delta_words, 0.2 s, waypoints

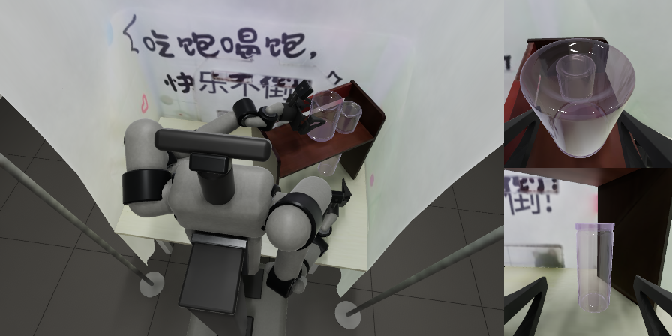R 297 994 584, 10 -19 98, 100 -1 -10, 89. L 204 715 669, 92 31 26, 27 -1 -96, 81. Camera 1112, 0 84 54, 100 0 0

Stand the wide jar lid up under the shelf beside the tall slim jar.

R left 9 up 26 near 9 tipaway 6 ccw 2 tipright 1 open 1 L left 4 up 7 tipnear 1 cw 5 tipright 1 close 16
